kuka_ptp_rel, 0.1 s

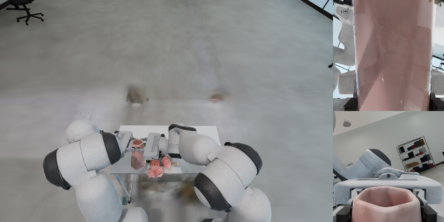R joints 62 17 -28 -136 129 103 -86, 400 201 275, 8 100 0, 93 -8 -36, 66. L joints 13 16 14 -134 -63 72 -1, 402 232 273, -9 -100 0, 93 -8 -37, 66. Camera -62 66 1134, 64 -2 -77, 0 -100 2

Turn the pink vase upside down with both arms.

R: PTP_REL {A1 -0.76, A2 -0.13, A3 0.78, A4 0.04, A5 -0.12, A6 0.24, A7 11.49}
R: GRIP(54.6)
L: PTP_REL {A1 -0.06, A2 0.16, A3 0.04, A4 0.10, A5 -0.08, A6 -0.10, A7 -11.46}
L: GRIP(55.4)
